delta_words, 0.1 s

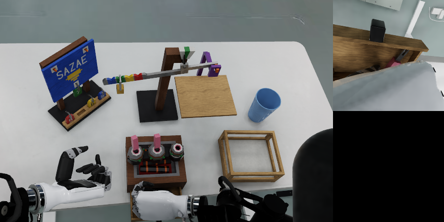R 55 878 237, -20 94 27, -94 -11 -33, 29, tips -45 120 185, -47 171 203, -49 123 148, -68 130 137, -88 137 128. L -83 688 282, 12 23 97, 68 69 -25, 27, tips 36 111 189, 39 175 200, 43 125 148, 65 130 140, 85 134 133. Camera 850, 11 86 51, 99 -13 0

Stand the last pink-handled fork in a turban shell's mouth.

R right 1 down 3 near 1 tipaway 1 cw 1 tipleft 1 close 14t500502499i499496500 L close 1i500501500m500500500
